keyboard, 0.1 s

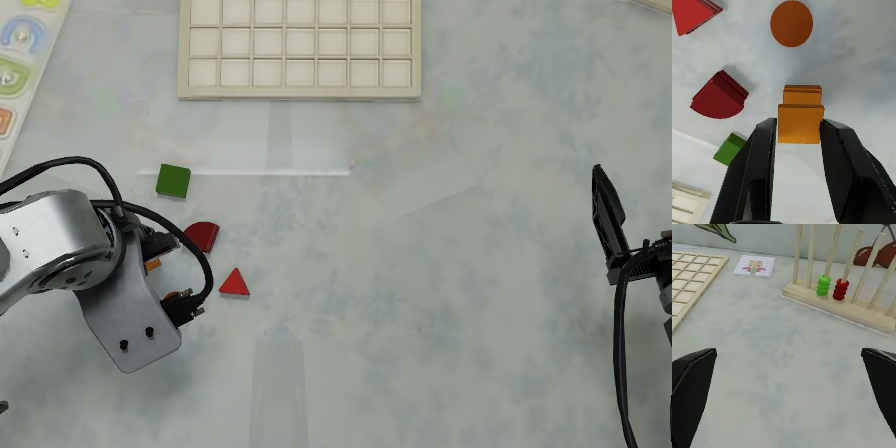R 241 576 117, -16 32 94, 99 1 17, 82. L -171 642 57, 1 100 2, -90 2 -44, 24. Camera 686, 0 99 13, 100 0 0

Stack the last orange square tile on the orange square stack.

L> x11
